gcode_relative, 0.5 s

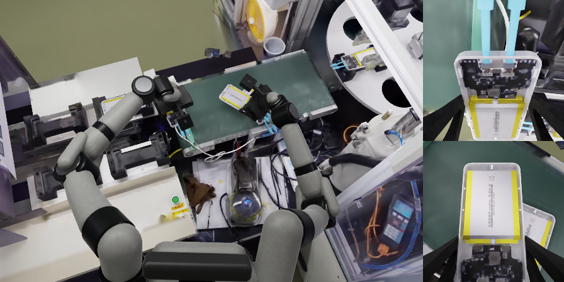R 570 -145 250, 35 52 -78, 84 -55 2, 67. L 529 103 266, 9 3 -100, -47 88 -1, 67. Camera -49 -10 1336, 40 -1 -92, 2 -100 2

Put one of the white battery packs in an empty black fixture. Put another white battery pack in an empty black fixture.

T1 G91 G1 X-52.4 Y99.2 Z13.1 A-0.5 B-0.1 C19.3 S53.6
T2 G91 G1 X-11.0 Y145.1 Z7.3 A1.3 B2.0 C34.2 S53.8
